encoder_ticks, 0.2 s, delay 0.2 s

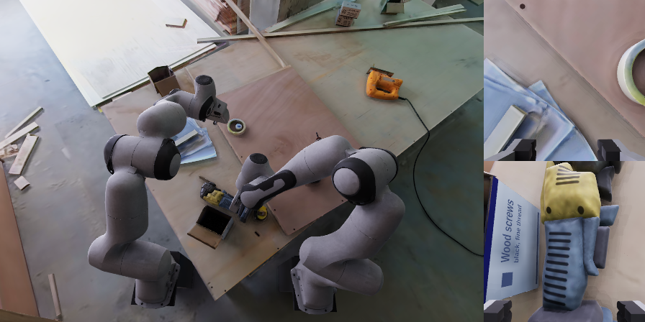R joints -23 30 59 -147 -10 157 22, 286 -2 89, -29 25 -92, 86 -35 -37, 76. L joints -10 37 -6 -93 6 130 42, 669 159 154, 0 1 -100, -25 -97 -1, 45. Camera -93 -6 1224, 45 0 -89, 3 -100 2
1791,2390,2717,370,1933,3838,2295,76,1937,2474,1984,990,2112,3528,2522,45

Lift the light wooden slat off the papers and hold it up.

1877,2418,2642,379,1917,3887,2306,78,2010,2366,1965,818,2106,3589,2681,52
